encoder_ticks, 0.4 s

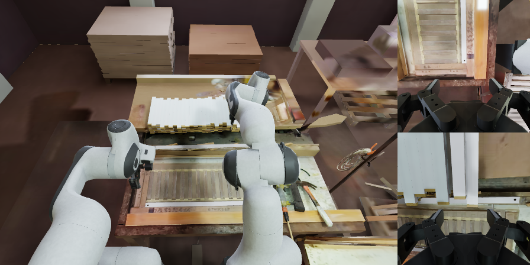R joints 18 29 -30 -88 24 110 -62, 678 -267 263, 0 14 -99, -1 -99 -14, 72. L joints -1 -40 0 -153 0 112 44, 328 225 315, -2 0 -100, -100 0 2, 85. Camera -87 0 1126, 63 -3 -78, -3 -100 2
2258,2373,1703,1048,2316,3299,1341,72,2039,1591,2045,310,2050,3317,2550,85

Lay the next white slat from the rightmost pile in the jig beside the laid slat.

2300,2380,1678,1040,2237,3332,1385,35,2039,1591,2045,310,2050,3317,2550,85
